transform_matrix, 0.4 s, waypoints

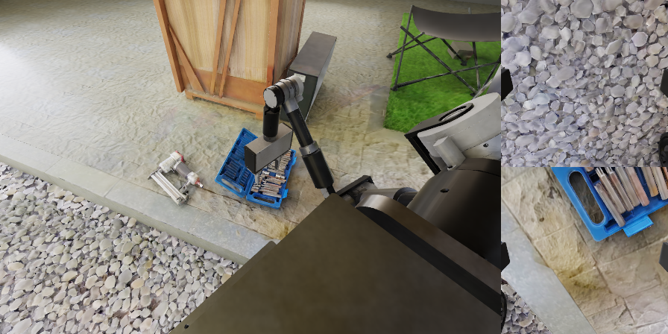R 455 -424 200, 0 -1 -100, -2 -100 1, 82. L 531 415 212, -1 0 -100, -1 -100 0, 82. Base. Head -42 50. Camera 126 -53 822, 48 -43 -77, -67 -74 0
right matrix: 1.000 -0.018 -0.005 0.455 -0.018 -1.000 -0.010 -0.424 -0.005 0.010 -1.000 0.200; gripper: 0.082
left matrix: 1.000 -0.014 -0.012 0.531 -0.014 -1.000 0.004 0.415 -0.012 -0.004 -1.000 0.212; gripper: 0.082
base: 0.000 0.000 0.000
head: -0.728 0.872

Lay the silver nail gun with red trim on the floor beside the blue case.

right matrix: 1.000 -0.018 -0.005 0.455 -0.018 -1.000 -0.010 -0.424 -0.004 0.010 -1.000 0.200
left matrix: 1.000 -0.013 -0.013 0.531 -0.013 -1.000 0.005 0.415 -0.013 -0.005 -1.000 0.212
base: 0.020 0.004 0.016
head: -0.727 0.872
